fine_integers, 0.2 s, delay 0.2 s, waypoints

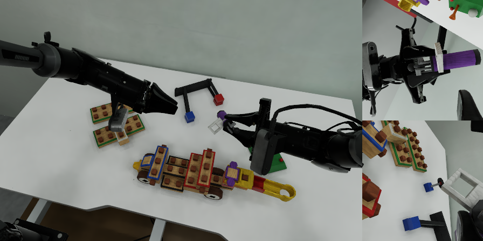R 335 -74 207, 33 89 -30, 57 7 82, 23. L 333 67 235, 2 -91 -40, 87 22 -44, 16. Camera 21 -22 643, 56 12 -82, 21 -98 0
33499,-7370,20693,-10579,-22149,-17858,2347,33261,6706,23530,11148,19453,-12502,1632

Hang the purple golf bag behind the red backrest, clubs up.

30511,-8398,23060,-13977,-20148,-17069,0,32665,10121,24657,13783,17336,-9789,1589
